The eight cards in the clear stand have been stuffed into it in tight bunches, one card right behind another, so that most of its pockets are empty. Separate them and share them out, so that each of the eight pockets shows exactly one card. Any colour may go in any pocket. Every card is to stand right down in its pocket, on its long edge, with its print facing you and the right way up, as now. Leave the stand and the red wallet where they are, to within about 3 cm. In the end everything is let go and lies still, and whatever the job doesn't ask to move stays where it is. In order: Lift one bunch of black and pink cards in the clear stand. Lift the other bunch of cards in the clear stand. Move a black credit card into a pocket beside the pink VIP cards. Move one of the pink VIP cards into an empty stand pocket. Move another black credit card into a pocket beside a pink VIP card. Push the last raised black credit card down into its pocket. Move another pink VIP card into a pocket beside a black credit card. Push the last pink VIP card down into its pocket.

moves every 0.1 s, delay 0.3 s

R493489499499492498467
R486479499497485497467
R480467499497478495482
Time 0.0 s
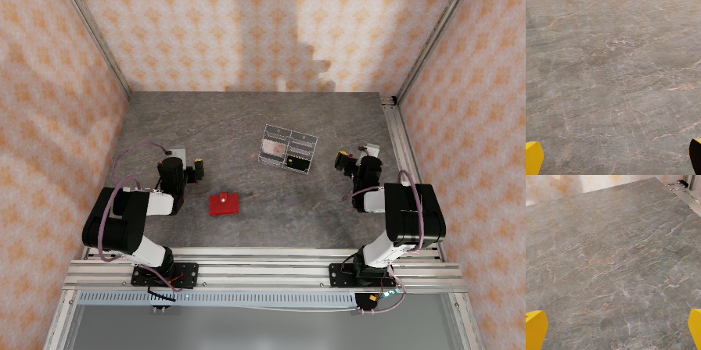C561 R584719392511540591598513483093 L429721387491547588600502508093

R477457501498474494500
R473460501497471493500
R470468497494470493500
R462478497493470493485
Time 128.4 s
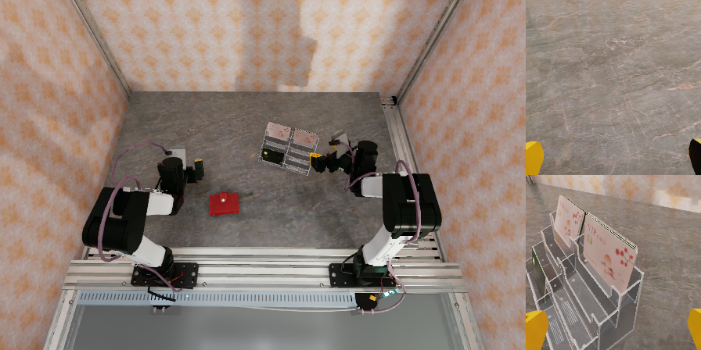C561 R549712397439533572578509562093 L429721387492547588600502508093

R483482501510486501500
R484483502509487501500
R485484500509488501500
R486484497508489501500
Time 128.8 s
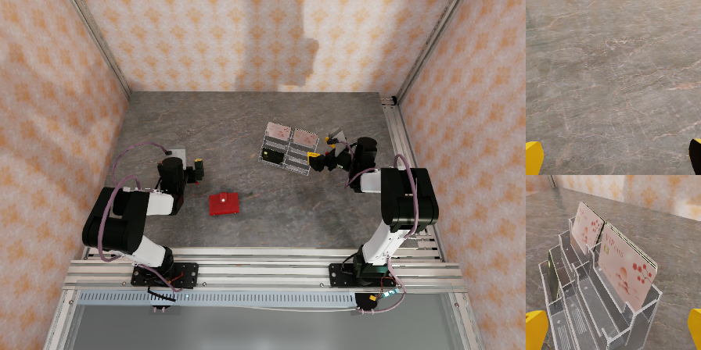C561 R546711398432530567571508570093 L429721387492547588600502508093

R488485495508490501500
R490485496508490501500
R490485496508490501500
R490484496508490501500
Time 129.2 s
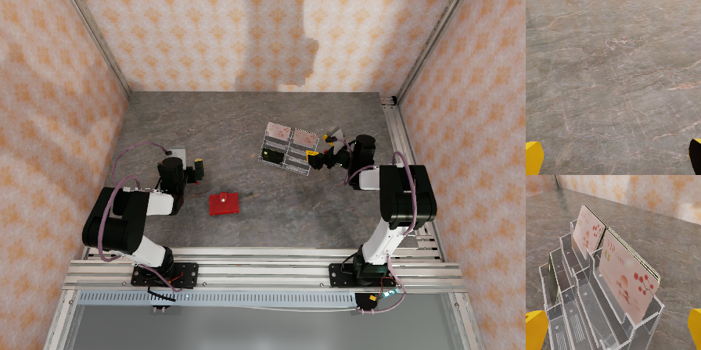C561 R545711399430529566570507571093 L429721387492547588600502508093

R491486496507492501500
R493489496505493501500
R495493496503495501500
R497495498502497500500
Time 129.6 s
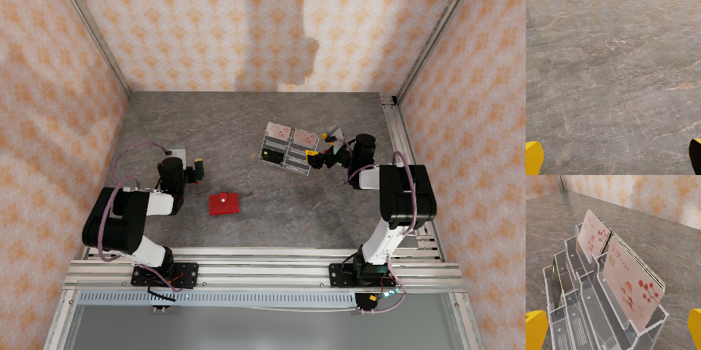C561 R544709399428527564567505574093 L429721387492547588600502508093

R499498499
hold
hold
hold
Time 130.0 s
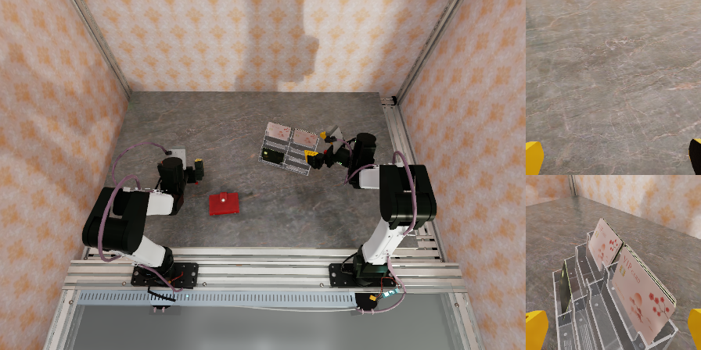C561 R542707398424524561563503578093 L429721387492547588600502508093

R499500501
R496500502
R497500503
R499501503
R502502503
R502503502
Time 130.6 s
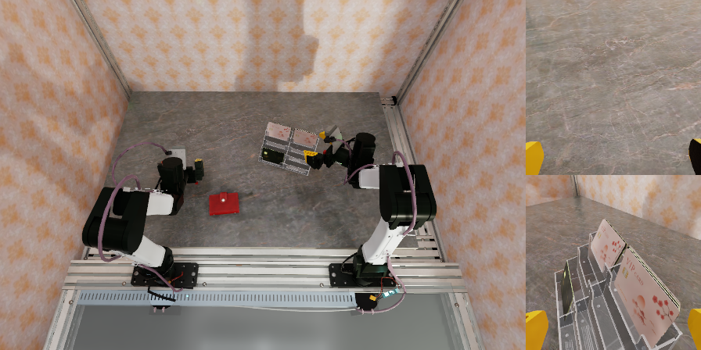C561 R541707398424524560562502578093 L429721387492547588600502508093

R502503503
R502503502
R502503502
R502503502
R502503502
R502503502
R501503501
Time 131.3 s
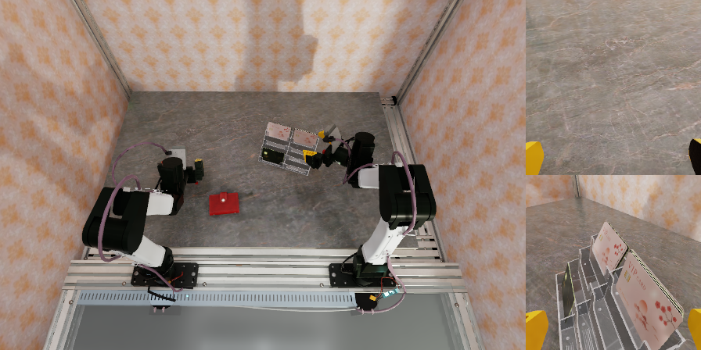C561 R541706398423523560562502578093 L429721387492547588600502508093

R500502501
R500502500
hold
hold
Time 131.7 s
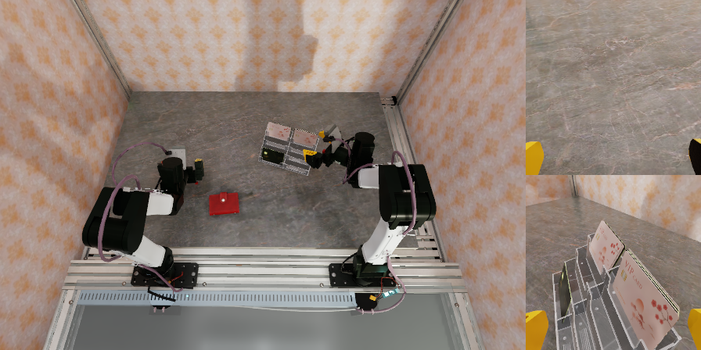C561 R541707399424524561563501578093 L429721387492547588600502508093

hold
R499500499
R498500498499499501500
R499500498
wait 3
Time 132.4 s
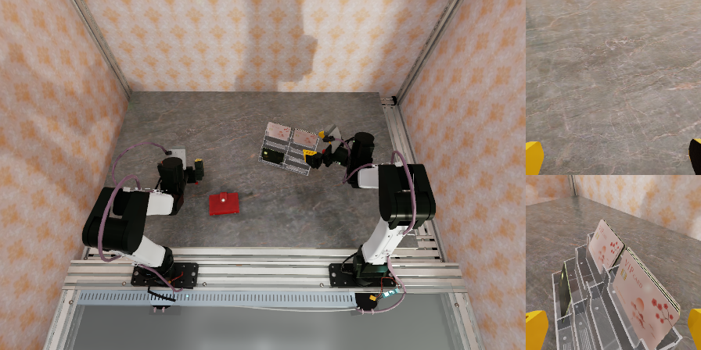C561 R541707399424524561563502577093 L429721387492547588600502508093

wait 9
R501501501500501500500
R503501503500503499500
R503501503500503499500
R503501503500503499500
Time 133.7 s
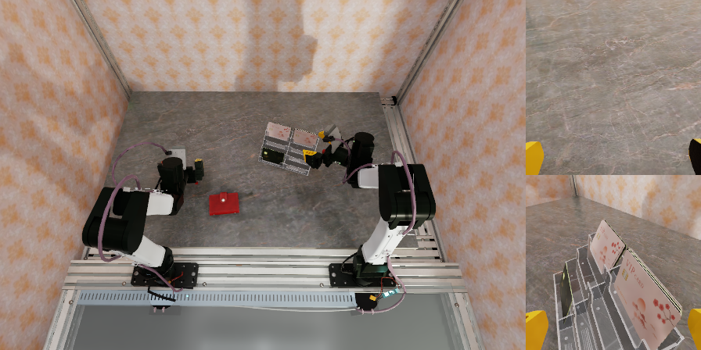C561 R541707399424524561563503578093 L429721387492547588600502508093

R503501503500503499500
R503501503500503499500
R504501503500503499500
R503501503
R502501502
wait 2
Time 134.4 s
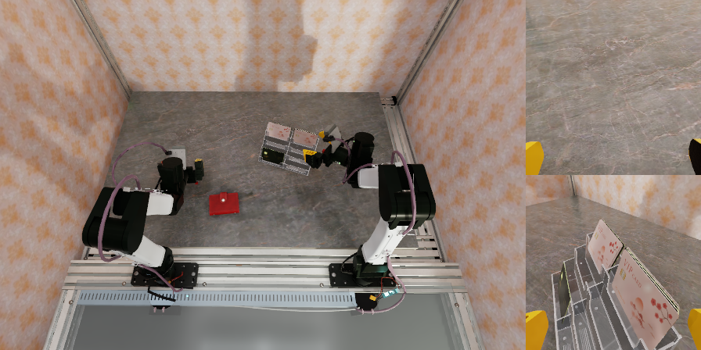C561 R541707399425524562564503577093 L429721387492547588600502508093

hold
hold
R499500499
R498500498500498501500
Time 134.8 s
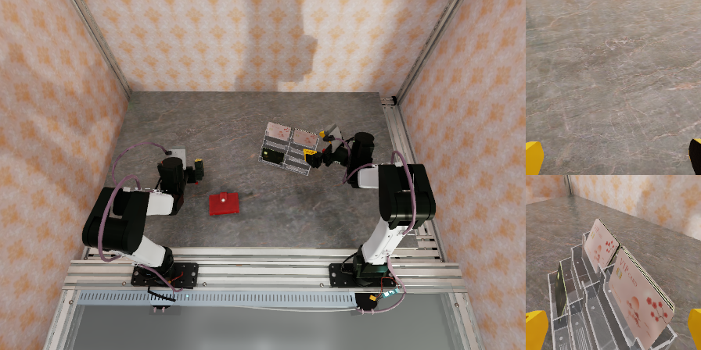C561 R542707399426525563565502576093 L429721387492547588600502508093

R499500498
R499500498
R498500498
R497500497
R497500497
R497500498
R498500498
R498501498
R499501498
R499501499
hold
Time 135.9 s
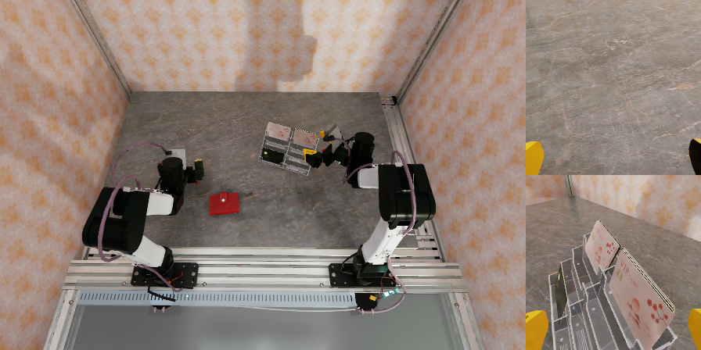C561 R541707399425524562564502577093 L429721387492547588600502508093

hold
hold
R501501501500502499500
R503501502500503499500
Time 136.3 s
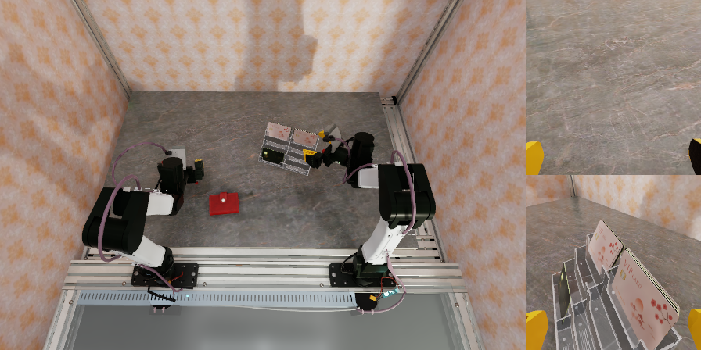C561 R541707399425524561564503577093 L429721387492547588600502508093

R503501503500503499500
R504501503500503499500
R503501502500503499500
R503501502500503499500
R503501502500503499500
R503501503500503499500
R503501503500503499500
R503500502
R502500501
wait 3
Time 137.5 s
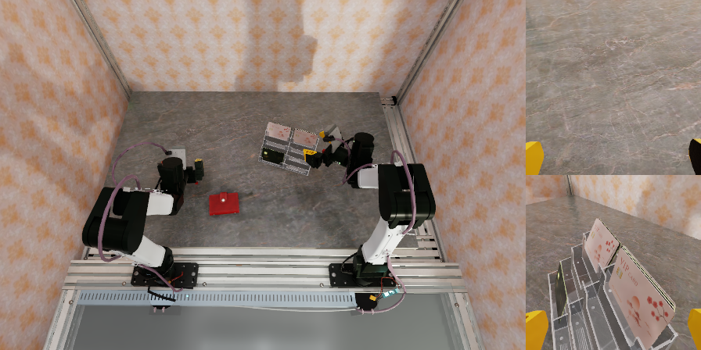C561 R542708399426524563565502576093 L429721387492547588600502508093

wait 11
R499498499
R498498498501498500500
R498498498
R499498499
R498498499
R498498499
R498498498
R499498499
R499498499
R498498499
R498498499
hold
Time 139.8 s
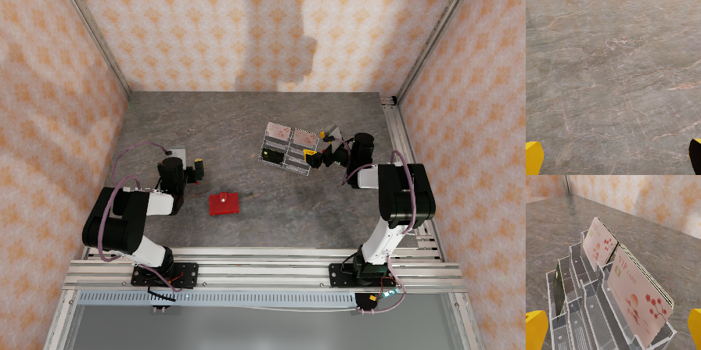C561 R542708399426525563565502576093 L429721387492547588600502508093

hold
hold
R500498500
R499499499500499500500
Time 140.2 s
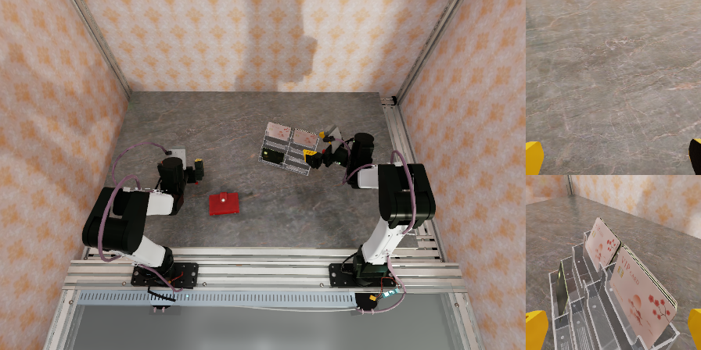C561 R542708399426524562565503576093 L429721387492547588600502508093

hold
hold
hold
hold
hold
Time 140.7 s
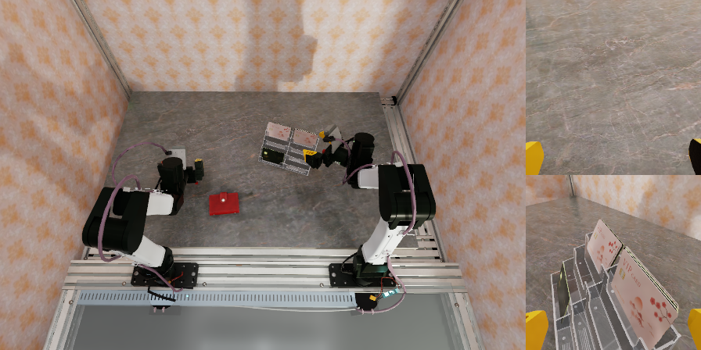C561 R541707399425524562564502577093 L429721387492547588600502508093

hold
hold
hold
hold
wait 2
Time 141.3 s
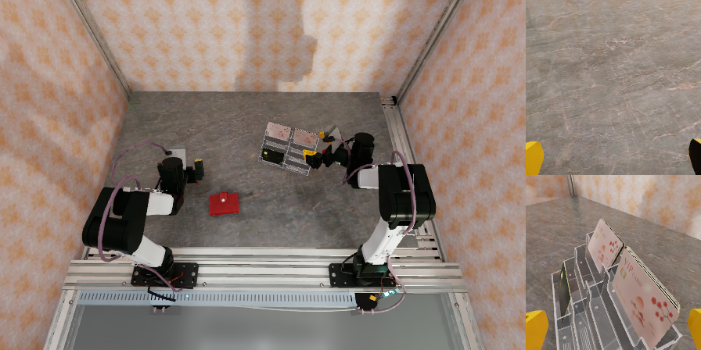C561 R541707399425524561564503577093 L429721387492547588600502508093

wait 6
R500498501
R500498501
R500498501
hold
hold
hold
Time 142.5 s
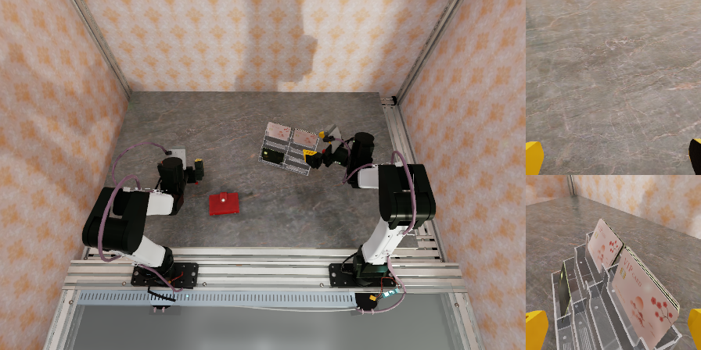C561 R541707399425524561564503577093 L429721387492547588600502508093

hold
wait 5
R500500500501500500460
R500500500501500500460
R500500500501500500460
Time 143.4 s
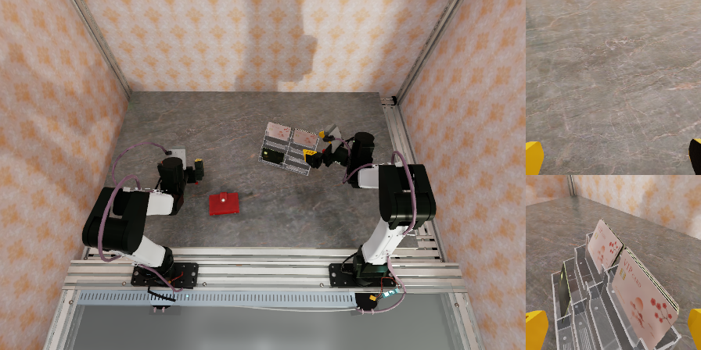C561 R541707399425524561564503577093 L429721387492547588600502508093

R500500500501500500480
R500500500501500500490
hold
hold
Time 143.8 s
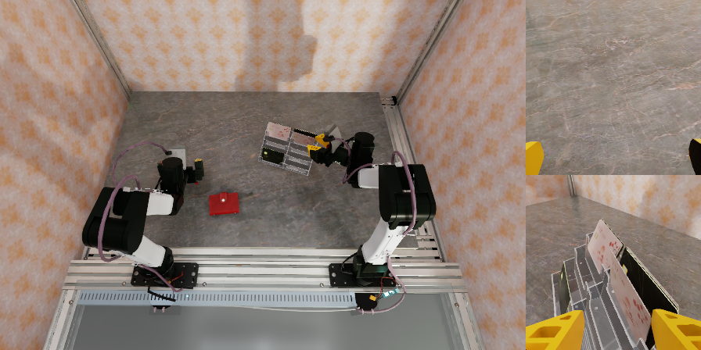C561 R541707399425524561564503577040 L429721387492547588600502508093

hold
hold
hold
R500502499
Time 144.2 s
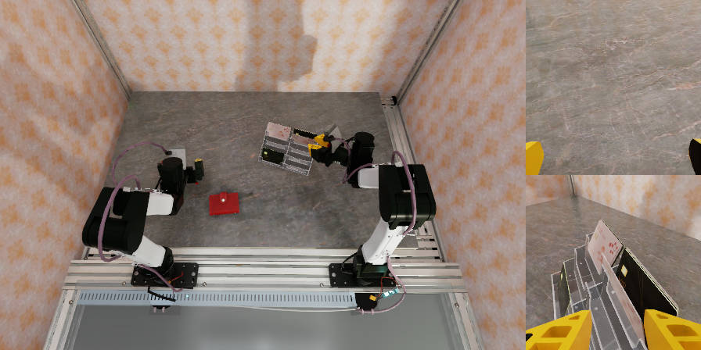C561 R541707399425524562564502577035 L429721387492547588600502508093

R500502499
R500503499
R500503499
R500503499
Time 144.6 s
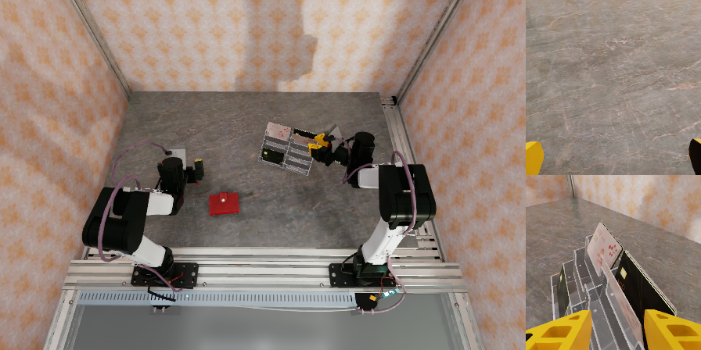C561 R541707399425524562564502577035 L429721387492547588600502508093

R500503499
R500503499
R500503499
R500503499
R500502499
R500502499
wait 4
R500500500500500500516
R500500500500500500516
R500500500500500500509
R500501500
hold
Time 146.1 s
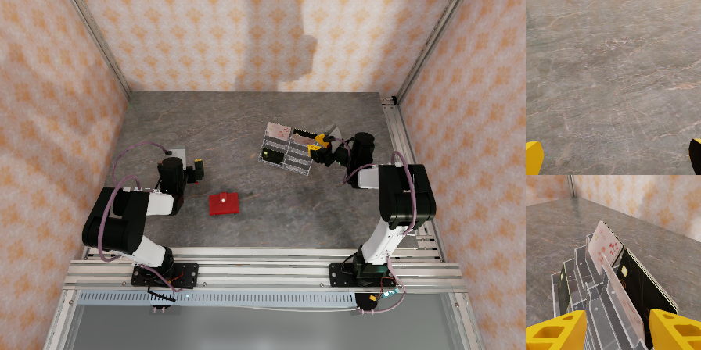C561 R541707399425524562564502577050 L429721387492547588600502508093

hold
R504498498
R507495495
R510487492500501500500
R512477489500502500500
R511467489499508500540
R508465489498514500540
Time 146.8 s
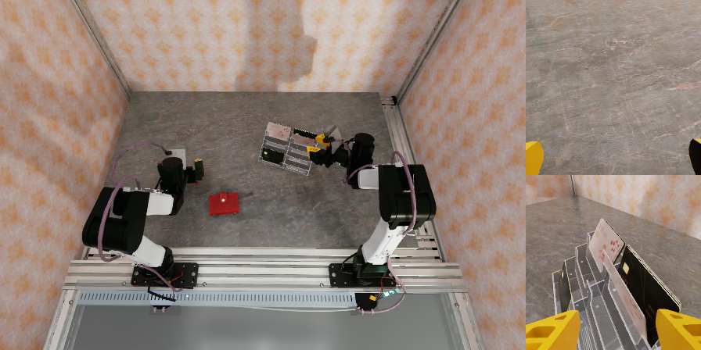C561 R542707398425524561564502577050 L429721387492547588600502508093

R504478495495521500524
R501491502492527500500
R500503509491530501500
R504507513491534502500
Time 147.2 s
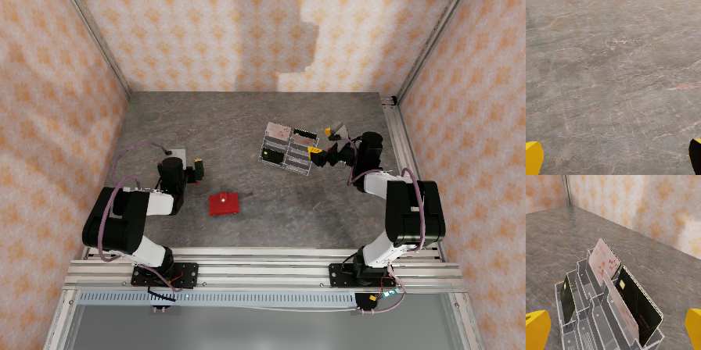C561 R544696395429521567568497573090 L429721387492547588600502508093

R509505515493536502500
R511500515496537502500
R512497514497537502500
R513495514498538502500
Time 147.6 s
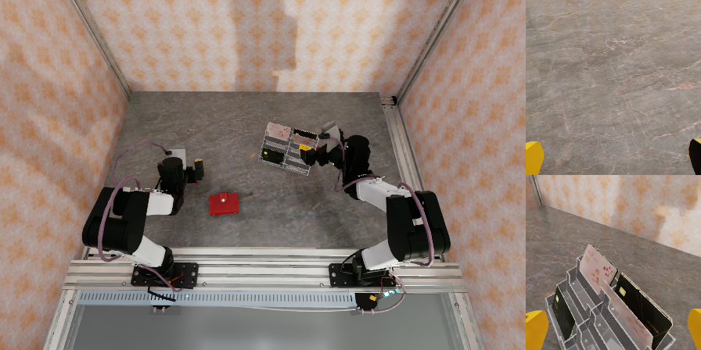C561 R539696395444525579582499558093 L429721387492547588600502508093

R513494516499538502500
R512492518499538502500
R512494518499538502500
R512496515499538502500
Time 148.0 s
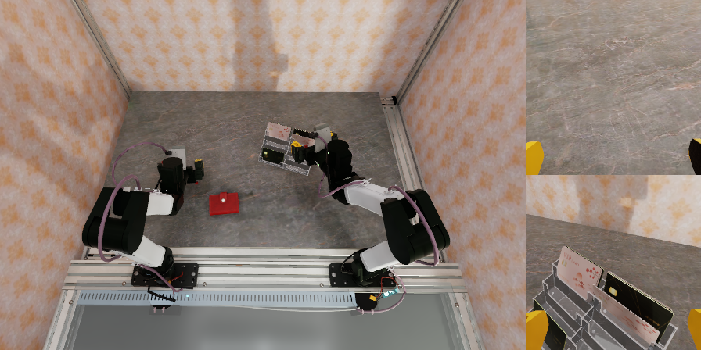C561 R537697397468528590594499534093 L429721387492547588600502508093

R512499513499538501500
R511502512499537501500
R511507510499532501500
R512511508499527500500
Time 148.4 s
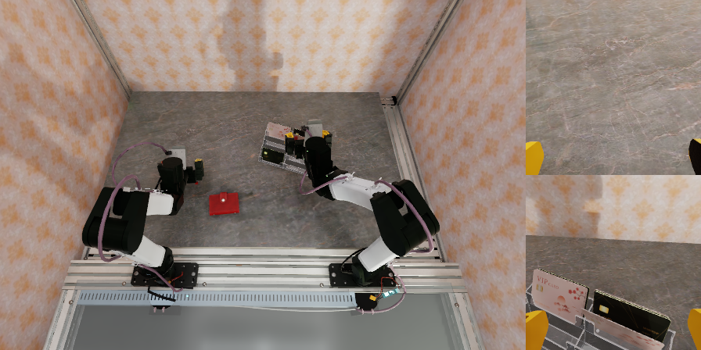C561 R535695401494528596600499506093 L429721387492547588600502508093

R512513505500522500500
R509510504500518500500
R507507503501513500500
R505505503501510500500
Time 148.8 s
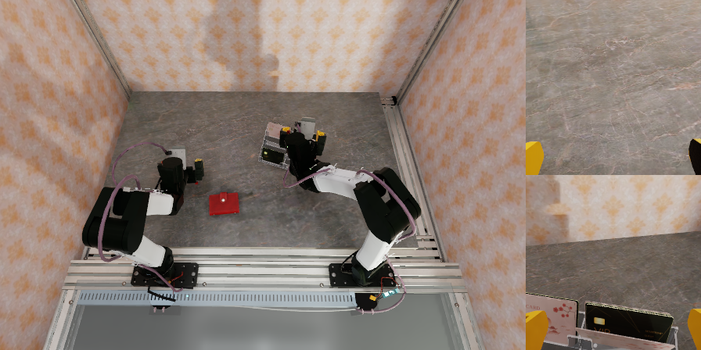C561 R535698404517529594598499483093 L429721387492547588600502508093

R505506503501509500500
R503506503501508501500
R502505503502507501500
R502500503502507501500
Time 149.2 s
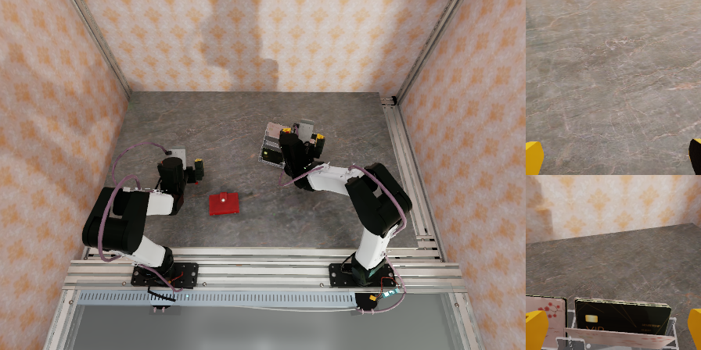C561 R536702405525530592597498475093 L429721387492547588600502508093

R502497503503506501500
R502495503503506502500
R502495503503506502500
R502495503503506501500
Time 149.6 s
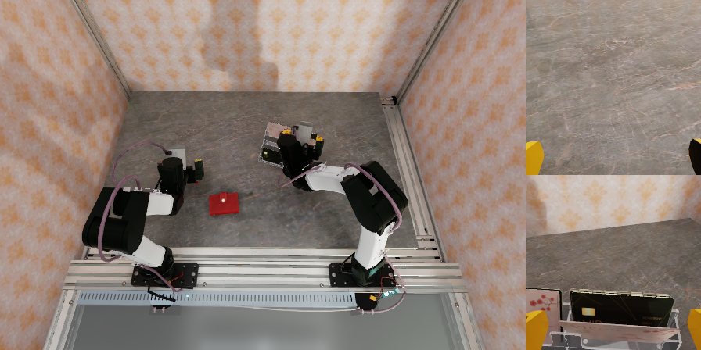C561 R536704405526531591596497473093 L429721387492547588600502508093

R502495503503505501500
R502496502502504501500
R503498501501503501500
hold
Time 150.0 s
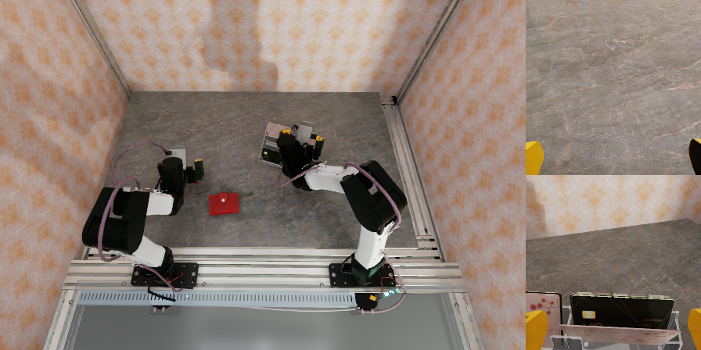C561 R536704405528530591596498472093 L429721387492547588600502508093

hold
R501503499
R500503499
R500502499
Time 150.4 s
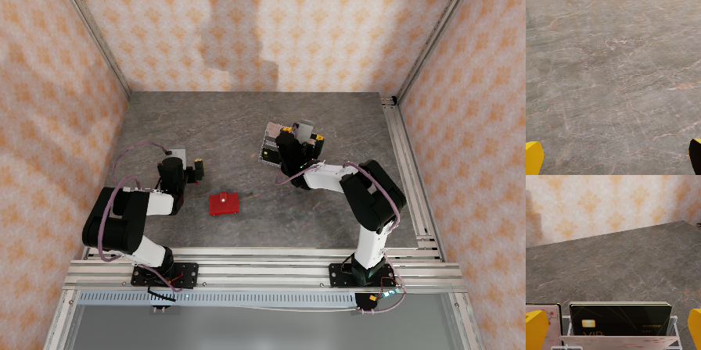C561 R536702406530528591595500468093 L429721387492547588600502508093

R500502499
R500502499
R500502499
hold
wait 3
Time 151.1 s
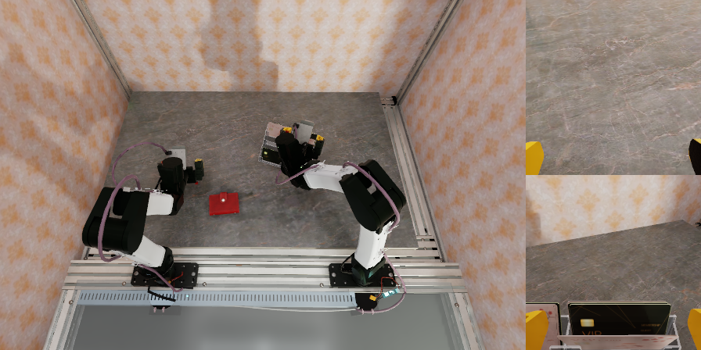C561 R536703405531528591595500468093 L429721387492547588600502508093

hold
R500503501
R500506502
R500509502
R500510502
R500507502
R500506502
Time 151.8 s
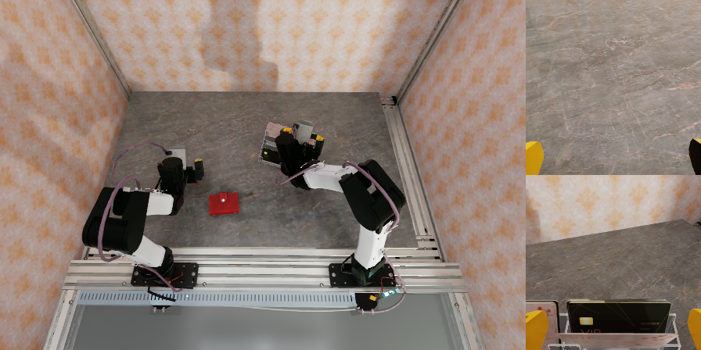C561 R536704405531529591595499468093 L429721387492547588600502508093

R501507501
R501507501
R501506500
R501504500
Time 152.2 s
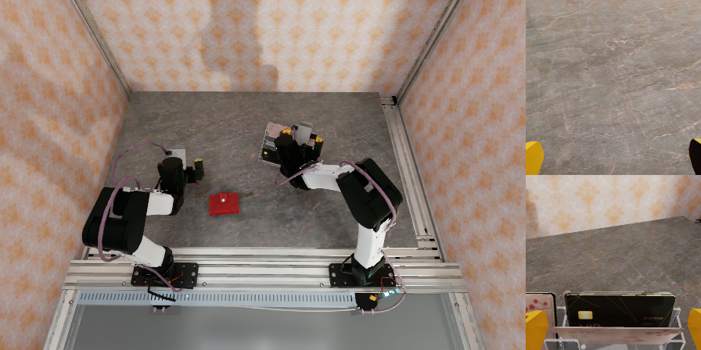C561 R536706406531530590595498468093 L429721387492547588600502508093

R502503500
R502503500
R502503500
R501503500
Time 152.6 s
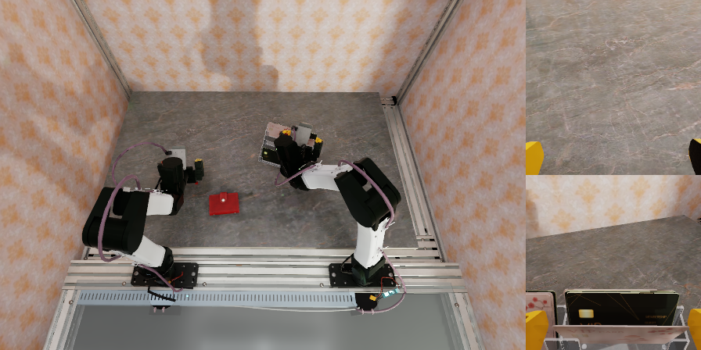C561 R536707406531529590595498468093 L429721387492547588600502508093

hold
hold
hold
hold
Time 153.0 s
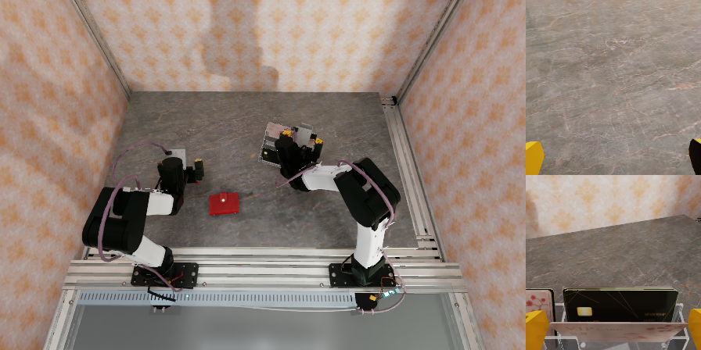C561 R536708406531529591595499468093 L429721387492547588600502508093

hold
hold
R499501500500500499495
R500501500500500499495
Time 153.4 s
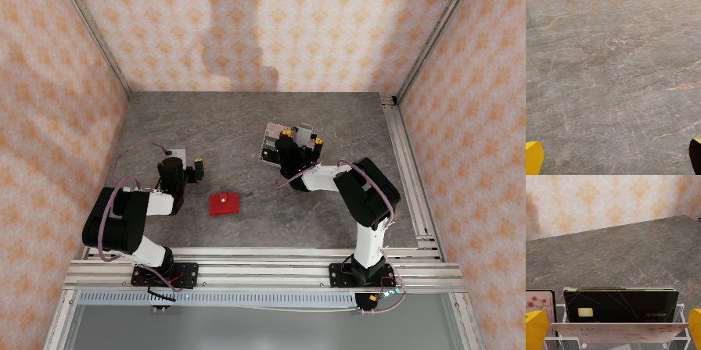C561 R536707406530528591595500468093 L429721387492547588600502508093

R500500500500500499495
R501499500500500499495
R500499500500500499495
R500499500500500500495
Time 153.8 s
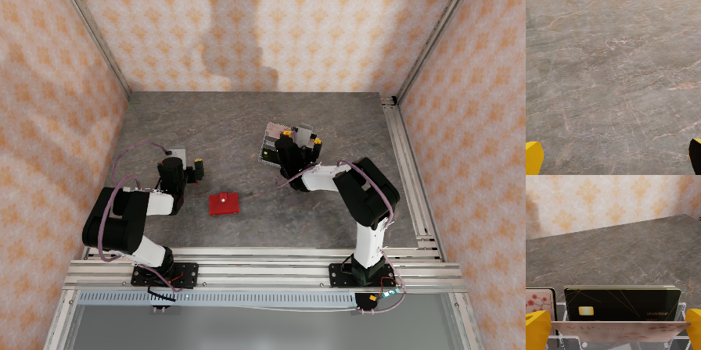C561 R536708406530529591595500469087 L429721387492547588600502508093

R500499500500500500495
R500499500500500500495
R500499500500500500508
hold
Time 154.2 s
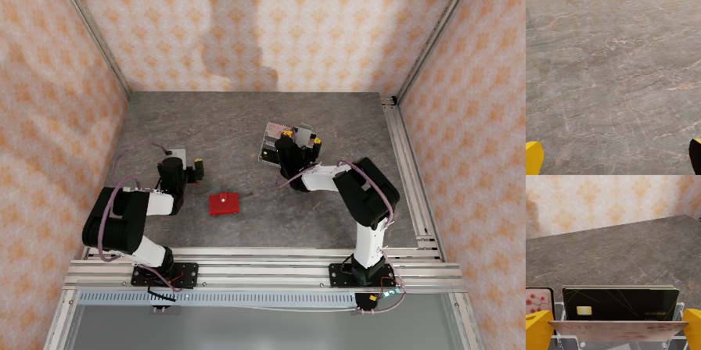C561 R536708406530528591595499469084 L429721387492547588600502508093

hold
hold
R501491500
R502484501
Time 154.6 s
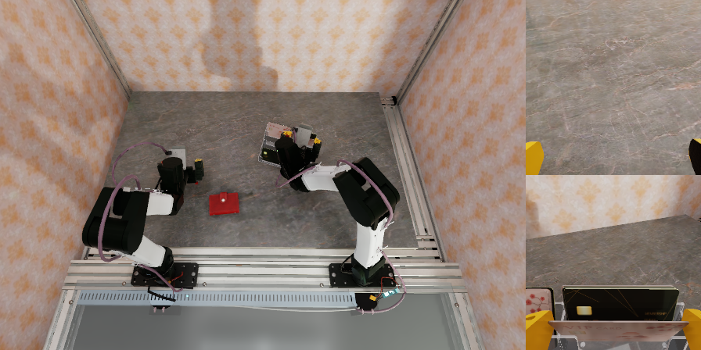C561 R536708406530528591595499469084 L429721387492547588600502508093

R503475501
R503465501
R503457502
R503451503
R504453503
R504457502
R504463499
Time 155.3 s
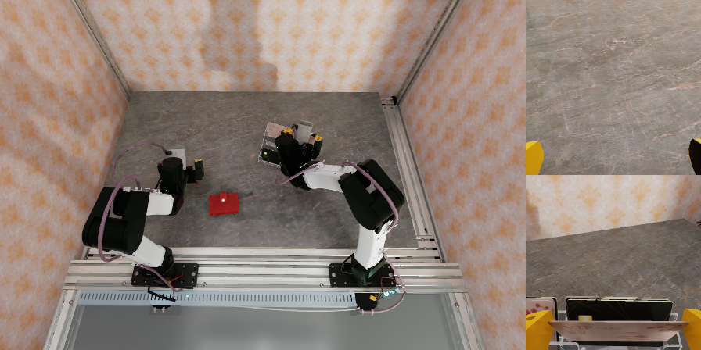C561 R536701406530529591595498469084 L429721387492547588600502508093

R503468497499500501500
R502475493495500503500
R500481489491500505500
R498491483486501508500
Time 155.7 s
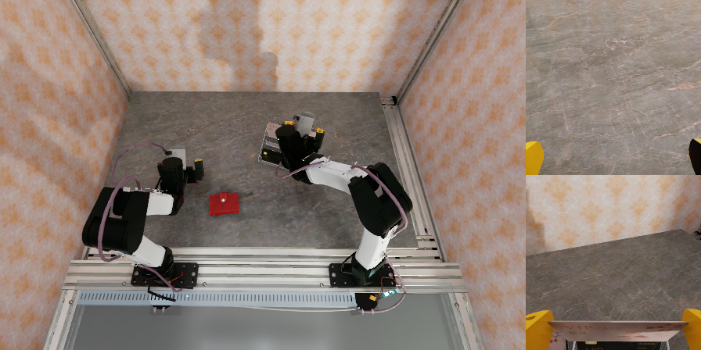C561 R536694406530529591595498469084 L429721387492547588600502508093

R497501477482501510500
R497515473482502510500
R495526469483501509500
R495525471487502508500
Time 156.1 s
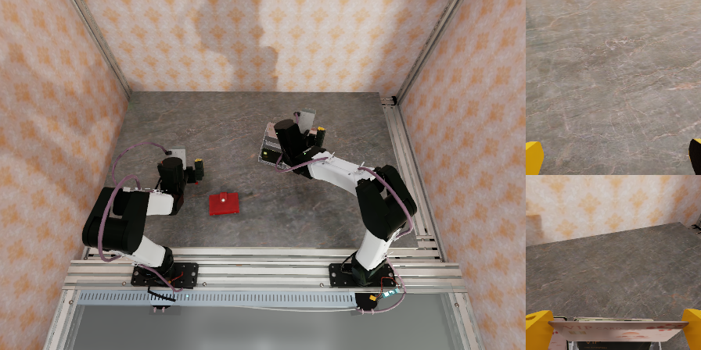C561 R536693405530539587595496469084 L429721387492547588600502508093

R496525476490502507500
R499527480492502506500
R501528483493502504500
R500523486495502503500
